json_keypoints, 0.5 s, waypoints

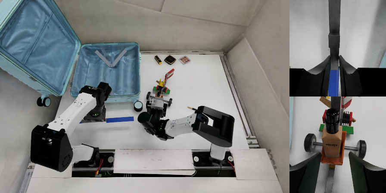R 288 -31 90, 97 -21 -10, -21 -98 4, 54. L 192 280 91, -1 36 -93, 100 6 1, 16. Camera -115 39 850, 51 0 -86, -1 -100 -1
{"right": {"points": [171.4, -6.3, 101.6, 295.8, 4.7, 88.1, 280.5, -67.5, 91.0]}, "left": {"points": [193.9, 236.5, 202.4, 210.3, 281.2, 90.8, 174.5, 279.0, 90.4]}}

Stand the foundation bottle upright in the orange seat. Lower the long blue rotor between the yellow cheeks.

{"right": {"points": [156.0, -0.7, 126.2, 280.5, 14.0, 118.5, 267.0, -58.6, 116.0]}, "left": {"points": [193.5, 236.4, 202.2, 202.3, 280.5, 90.5, 182.3, 279.3, 90.2]}}
